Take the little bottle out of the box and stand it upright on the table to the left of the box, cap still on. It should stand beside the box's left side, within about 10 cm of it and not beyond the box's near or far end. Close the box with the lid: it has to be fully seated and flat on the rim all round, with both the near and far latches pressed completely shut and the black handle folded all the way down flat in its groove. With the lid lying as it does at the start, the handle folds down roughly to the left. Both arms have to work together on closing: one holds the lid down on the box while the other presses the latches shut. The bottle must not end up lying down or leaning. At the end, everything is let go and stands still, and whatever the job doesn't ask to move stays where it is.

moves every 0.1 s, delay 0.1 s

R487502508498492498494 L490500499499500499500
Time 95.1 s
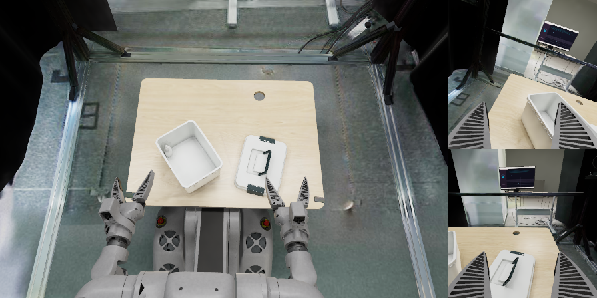C568 R552768334500536593600499500119e532727173 L425769337502537593594469510119e436727174

R475503517497485496494 L479499498
R468500523497482496490 L476497498499501498500e483507502
R467499523498481496494 L477497499499501498500e475507502
R468499523498481495491 L477499499498501499500
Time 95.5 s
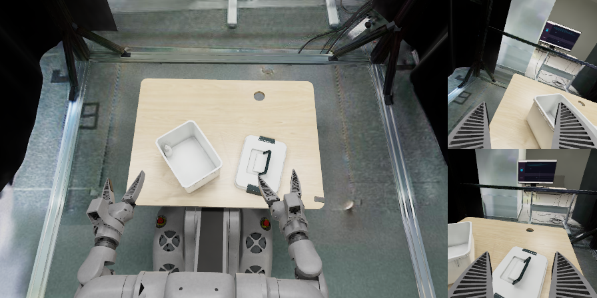C568 R543770340484541590598495520108e542740181 L416768336503538592594467511119e433729175

R469500523497482495494 L476500498498501498500
R469500524497482495490 L477499499498501498500e474503503
R470499524498481494494 L478499499498501498500e467498501
R471499524498482494490 L477501498
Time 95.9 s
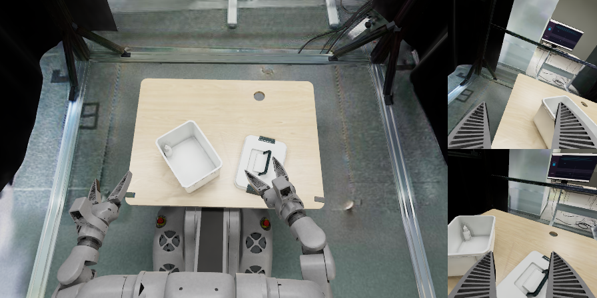C568 R530772348463547580589492545095e559756202 L406768336505541591593465511119e425731177

R471500523497483494493 L476501498498501499500
R481499515498489496500 L486501499e482497501
R483498516498490495493e527498550 L497501500e487494499
R472502515496486495493e530494563
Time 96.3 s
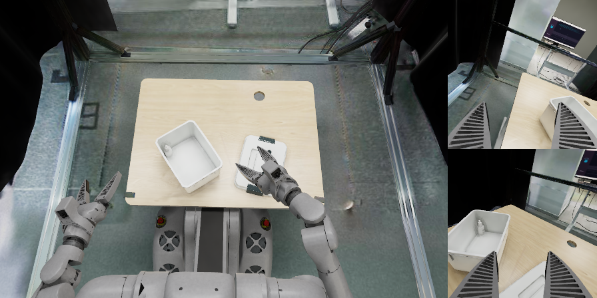C568 R519772355451553569577489563085e573761226 L399768335506543590593464511119e417731177

R483498516498490495500
R491496512499494496491
R488499507499495497491
R482500509498492497500 Le493494498
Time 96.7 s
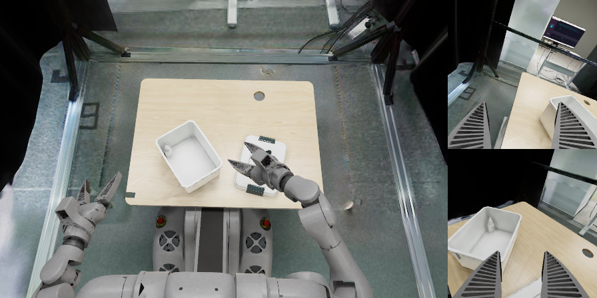C568 R512773360446559560567488573073e581759245 L399768335506543590593464511119e416729177

R476500511496490496500 Le492493498
R479498514496491494491e509483556
R481495515497493494491e506481553
R484495516498494495495
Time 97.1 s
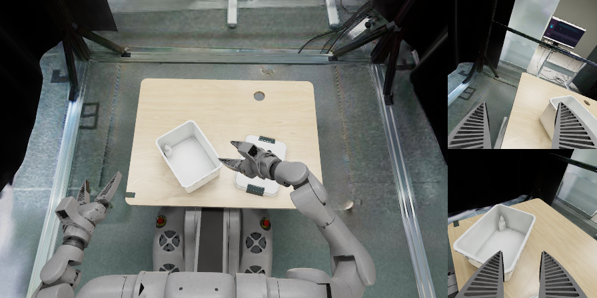C568 R501775362442566548556490582063e584755262 L399768335506543590593464511119e414728176

R482495514498493495500
R483495511498494495489
R485493510498496496489 Le493494498
R484495511497497495500 Le493494498
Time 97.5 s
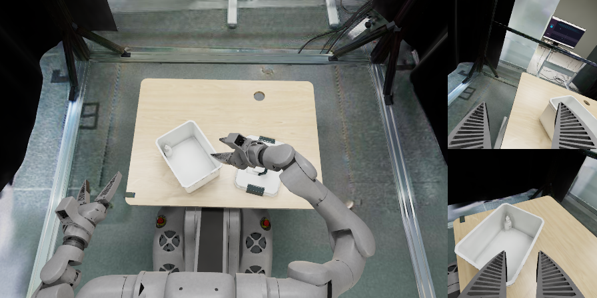C568 R493776365442572539548491588052e584748279 L399768335506543590593464511119e414728176

R482495513497496494500
R482491518498496493478
R478491516498496494478
R473489516497495493491
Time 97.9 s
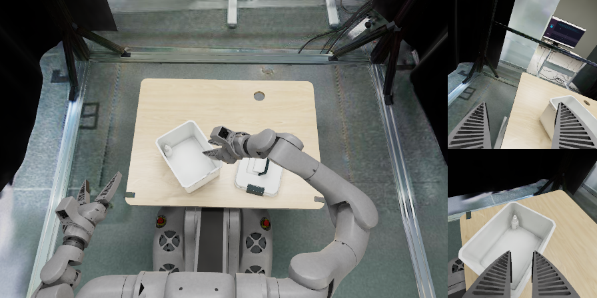C568 R484778366446579529541495591031e582735296 L399768335506543590593464511119e413726176

R467491513496494492500e470453548
R465490517497495492500
R463491518498495494500 Le494494499
R469496510497495495500 Le493494499
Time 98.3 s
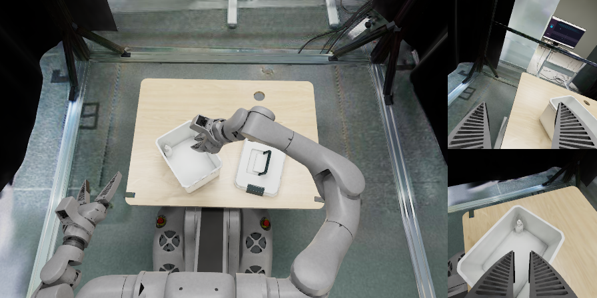C568 R472778370453587518533498594026e571720312 L399768335506543590593464511119e412726176

R474501509498497497500e475476516
R478505509e483481511
R482504509501499499500
R486503507
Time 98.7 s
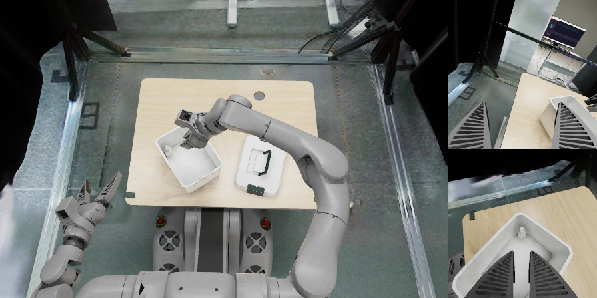C568 R463781373457589514530500595026e561712319 L399768335506543590593464511119e411725175

R488503504500499499500
R492504502e495487504
R493503503e498485504 Le494495499
R494498507 Le493494499
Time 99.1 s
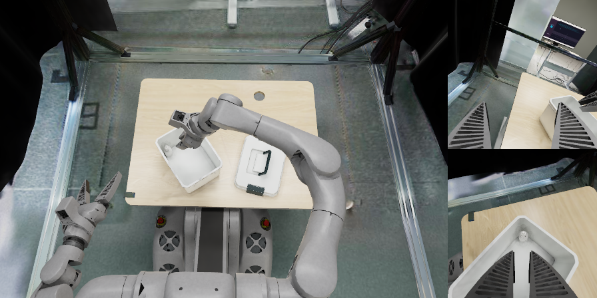C568 R459784374458590512529500596026e557710321 L399768335506543590593464511119e411724175

R494499504
R495503501
R495504501e498490503
R496504501e498488503
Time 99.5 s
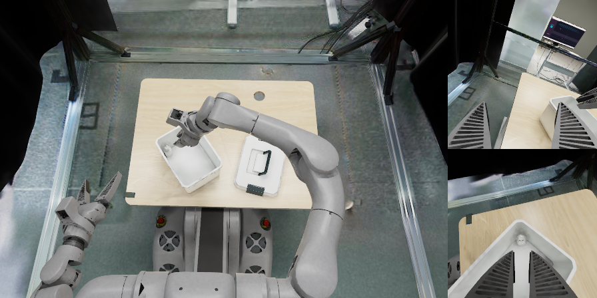C568 R457784375458590513529500596026e556708321 L399768335506543590593464511119e410723175

R496497506
R498498503
hold
hold
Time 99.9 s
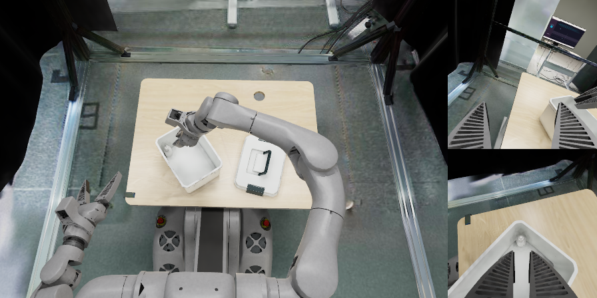C568 R456785376458590513529499596026e556706322 L399768335506543590593464511119e410723175

hold
R493513501
R486526502499499500500
R486529501
R485528500
R486529500
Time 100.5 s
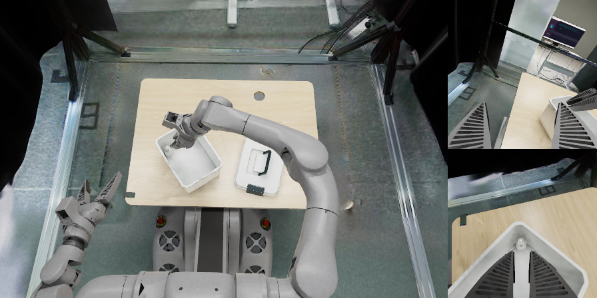C568 R452793377458590513528500596026e551709322 L399768335506543590593464511119e410723175

R487527499
R489521499
R492517500
R494515500
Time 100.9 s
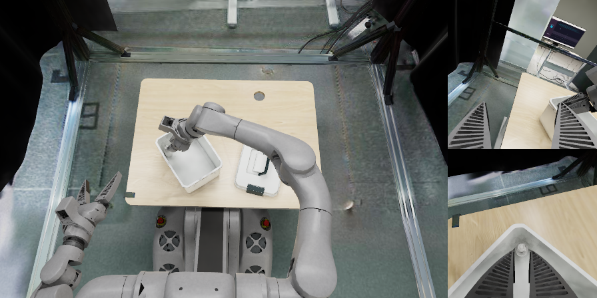C568 R448802378458590513528500596026e546713320 L399768335506543590593464511119e410723175

R495512500
R496510499
R497507499
R498506499
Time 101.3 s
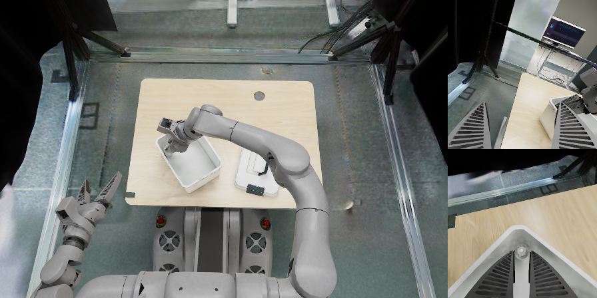C568 R446806378457590513528500596026e544715320 L399768335506543590593464511119e410723175

R498507499
R498508499
R498508499
R498507500
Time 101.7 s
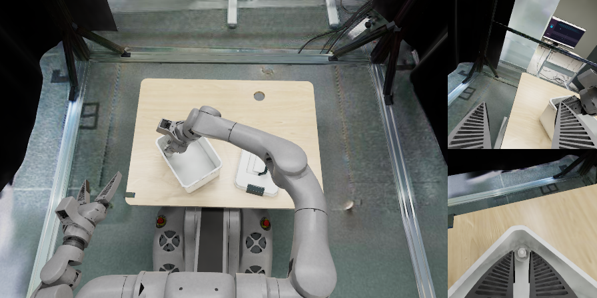C568 R445808378457590513528500596026e542716319 L399768335506543590593464511119e410723175

R499505499500500500485
R499503499500500500485
R500502499500500500493
R500501499500500500494
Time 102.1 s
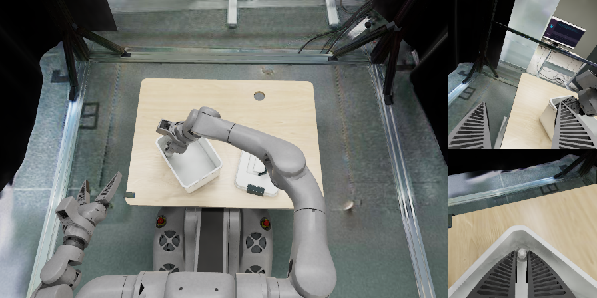C568 R444809378457590513528500596018e542716319 L399768335506543590593464511119e410723175

R500501499500500500494
R500502499500500500504
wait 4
R504487499
R506472498
R506455500
R505446502
R504443503
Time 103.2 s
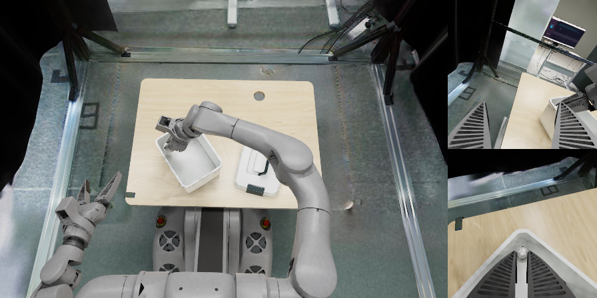C568 R446797377457590512528501596018e545711321 L399768335506543590593464511119e410723175

R504443502
R496450490
R488457478
R483477471
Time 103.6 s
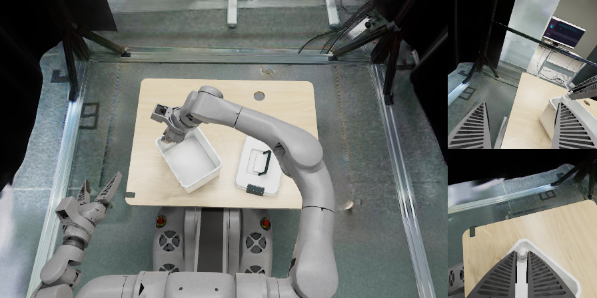C568 R445776374457589513529500596018e545702323 L399768335506543590593464511119e410723175

R481493469e488497500
R480502467e489499499
R480504472
R479508472
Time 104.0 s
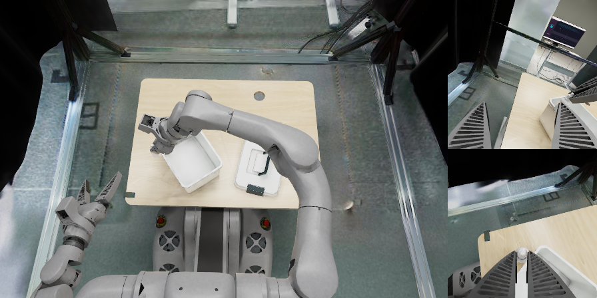C568 R437773363458590513529500596018e541701323 L399768335506543590593464511119e410723175

R481513469
R487523477e497503499
R492531486e502502500
R494528496
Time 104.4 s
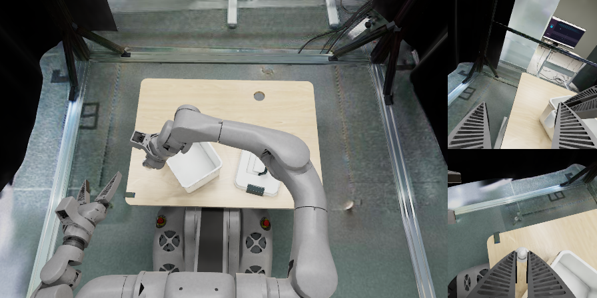C568 R431781353458590512528500596018e538706322 L399768335506543590593464511119e410723175

R495530498
R498537497
R499535497
R499522497e500504499
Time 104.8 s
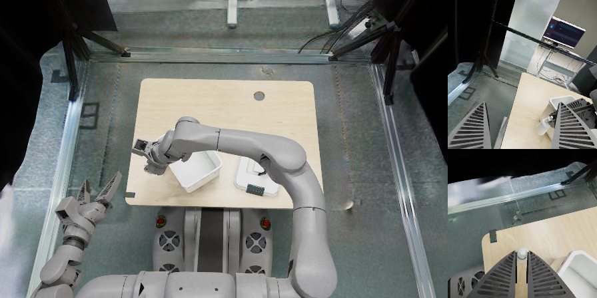C568 R430794353458590513528499596018e539710321 L399768335506543590593464511119e410723175

R499518498e499502499
R498515501
R499517501
R499516499
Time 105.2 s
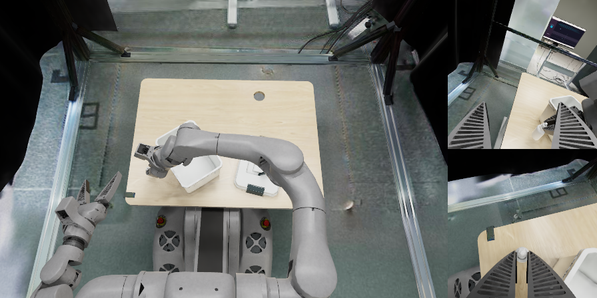C568 R430802353458590513528500596018e540713320 L399768335506543590593464511119e410723175

R499513499
R499510499
R500508499
R500507499
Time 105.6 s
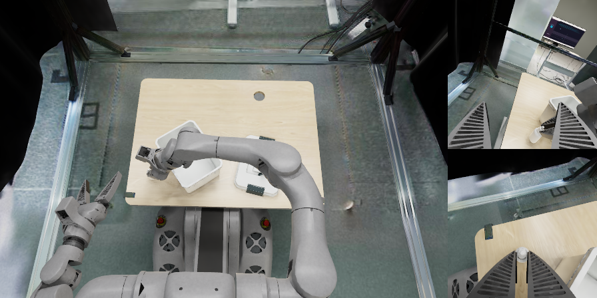C568 R430806352457590513528500596018e539715319 L399768335506543590593464511119e410723175

R500507500
R500507500
R499507499
R499506499
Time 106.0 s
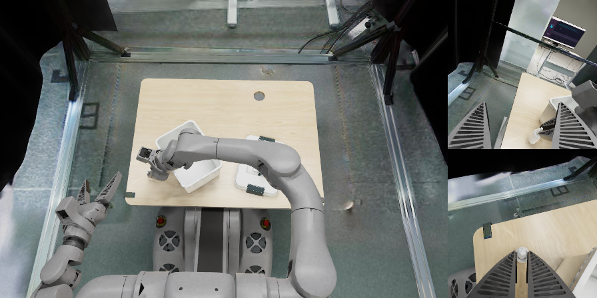C568 R430809352457590513528500596018e539716319 L399768335506543590593464511119e410723175

R500503499
hold
hold
hold
R500501500500500500516
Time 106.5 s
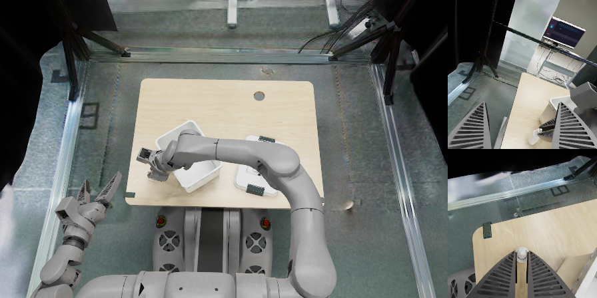C568 R430810352457590513528500596018e539717319 L399768335506543590593464511119e410723175

R500501500500500500516
R500501500500500500511
hold
hold
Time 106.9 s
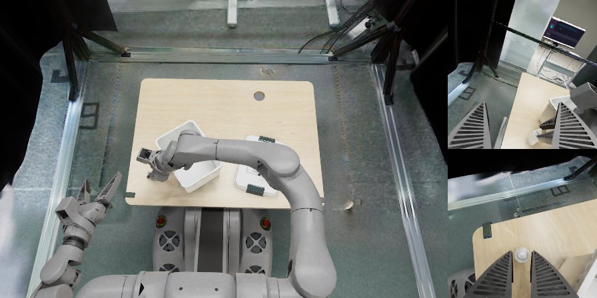C568 R430810352457590513528500596032e539717319 L399768335506543590593464511119e410723175

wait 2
R500484500
R500469500
R501450502
R504442503500500499500
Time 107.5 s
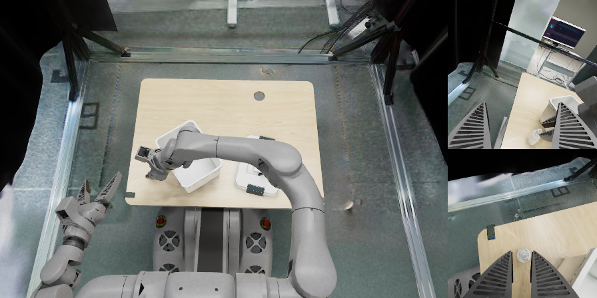C568 R429802351457590512528501596032e540714320 L399768335506543590593464511119e410723175

R516455506496502499500
R528472508493504499500
R534481508492505498500
R536487508491506498500
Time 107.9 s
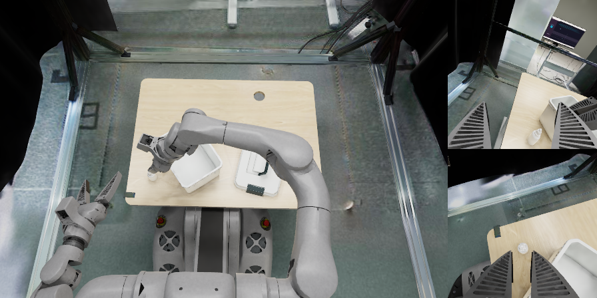C568 R437788352459591507531507595032e543705323 L399768335506543590593464511119e410723175

R537493507490506499500e523482503
R538496507490506499500e523481502
R525494509494505499500
R524495508494505499500
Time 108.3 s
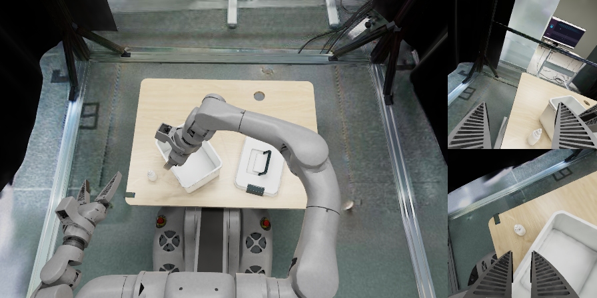C568 R451786354460592497539519590032e552700323 L399768335506543590593464511119e410723175

R532498504492506499500
R539498507491508499500e522486499
R527498505493505499500e516482500
R523493510496507501500
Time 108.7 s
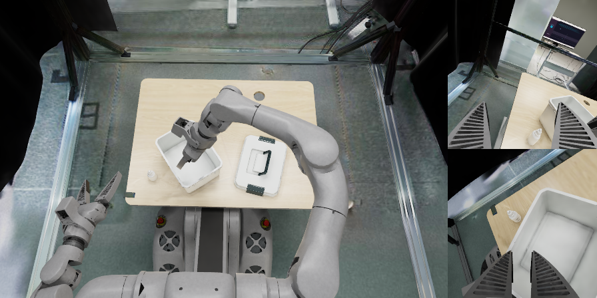C568 R463787354461592489546529584032e558697323 L399768335506543590593464511119e410723175

R529494508495509501500
R538498507493511500500
R525498503495507500500e517489496
R525498504496508500500e521488494
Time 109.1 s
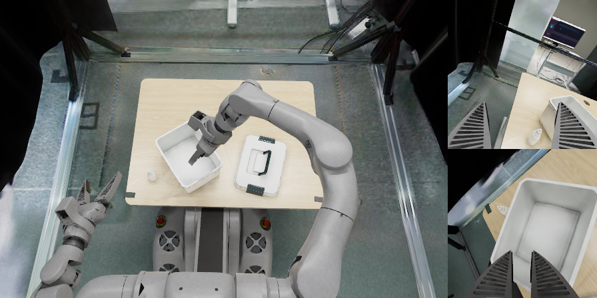C568 R475786356459590487555536576032e566695321 L399768335506543590593464511119e410723175

R528493508497511502500
R534496509496513501500
R536497507496514501500
R536497506497515501500
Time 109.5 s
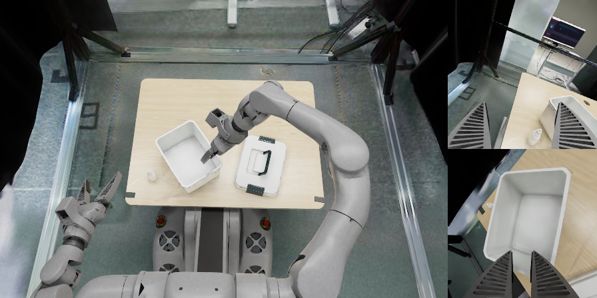C568 R486786358456589488565541564032e576693317 L399768335506543590593464511119e410723175

R530497506498513501500
R530497507499514502500e530492481
R534497507499517502500e534493476
R526494509500513501500
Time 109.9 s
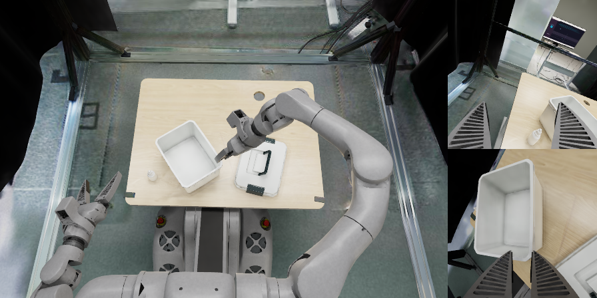C568 R499786358453588493576544548032e588692310 L399768335506543590593464511119e410723175

R525495508500513501500
R531496506499517502500
R524496505500513502500
R524496506500513502500
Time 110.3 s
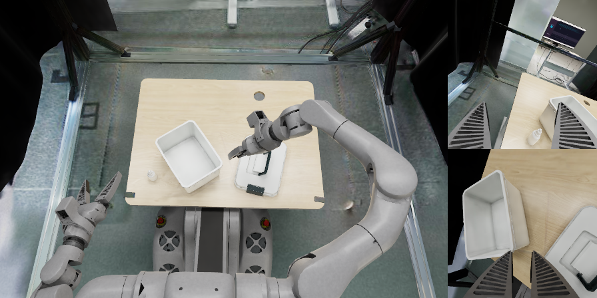C568 R511786361451587502583546531032e599692300 L399768335506543590593464511119e410723175

R529496506500517502500
R522497505500512501500
R522496505501513501500
R529498506500517501500
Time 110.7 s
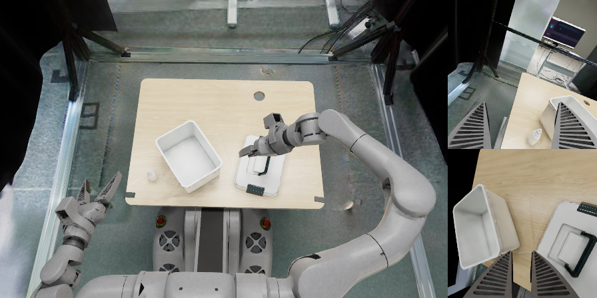C568 R520786362451587511587547515032e606693290 L399768335506543590593464511119e410723175

R523498505500512501500
R523498505500512502500e511508475
R529500504500516502500
R524502502500513501500
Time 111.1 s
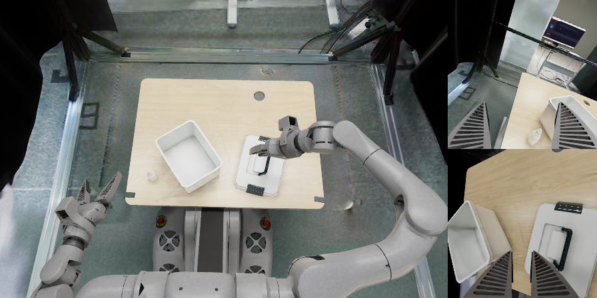C568 R531786364453586521588548498032e611696279 L399768335506543590593464511119e410723175

R523507499500511501500
R528512498500513502500
R531515498499513501500
R522516496499507501500
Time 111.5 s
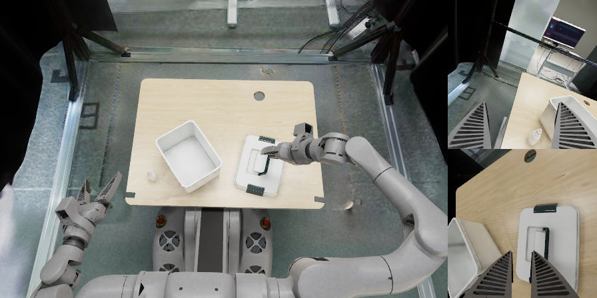C568 R542789364456585529585550483032e614699269 L399768335506543590593464511119e410723175

R513516495
R510516495
R507513495
R505510495500501500500
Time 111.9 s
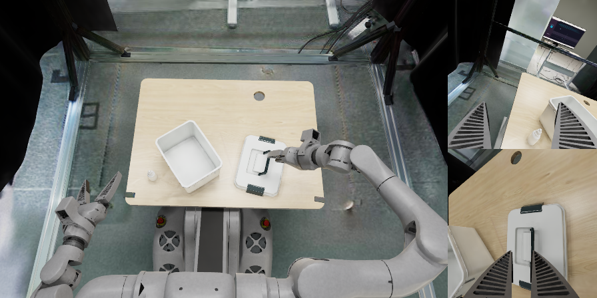C568 R547795363457585531584550480032e614701264 L399768335506543590593464511119e410723175

R504508496
R503502501
R503501502
R504501502
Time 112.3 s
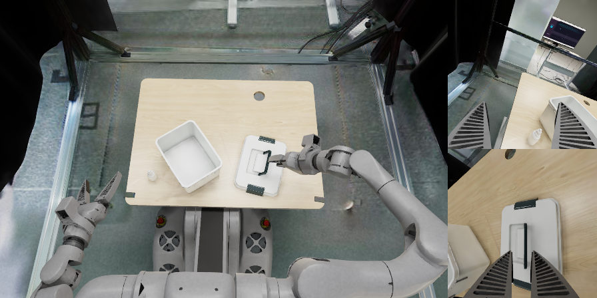C568 R549799360457585530584550479032e614701263 L399768335506543590593464511119e410723175

R504502502
R503501503
R502501502
hold
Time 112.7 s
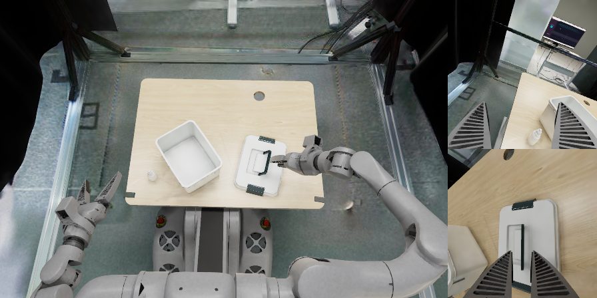C568 R550801360457585531584550479032e614701262 L399768335506543590593464511119e410723175

hold
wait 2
R495510504
R491518506500500499500
R490518505
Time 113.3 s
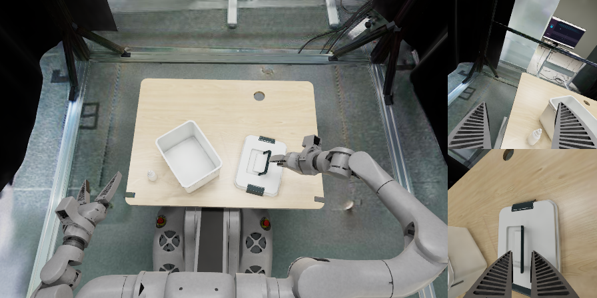C568 R549803361457585532584550479032e614701264 L399768335506543590593464511119e410723175

R491515504
R493513503
R494511502
R495508502
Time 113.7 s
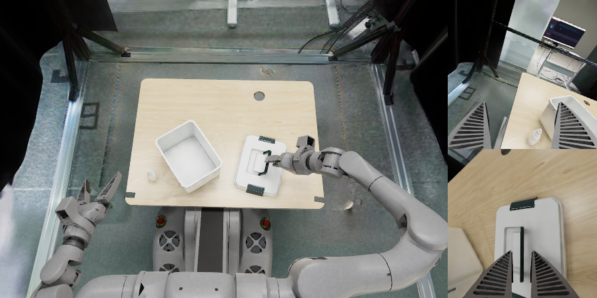C568 R546809363458585531584550479032e613701268 L399768335506543590593464511119e410723175

R496507502
R497506501
R497506501e498495508
R497506501e498494509
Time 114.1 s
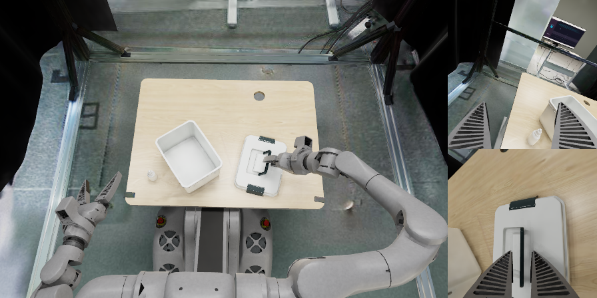C568 R545812363458585531584549478032e613701271 L399768335506543590593464511119e410723175

R496498510
R496497508
R497499502499500500467
R498499500499500500467
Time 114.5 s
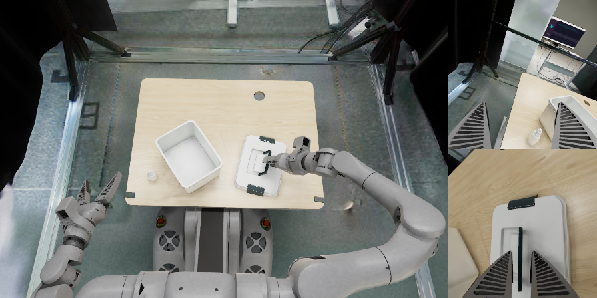C568 R544813365458585531584549479023e612700273 L399768335506543590593464511119e410723175

R499499500500500500487
R499499500500500500493
R499499500500500500493
R499499500500500500493
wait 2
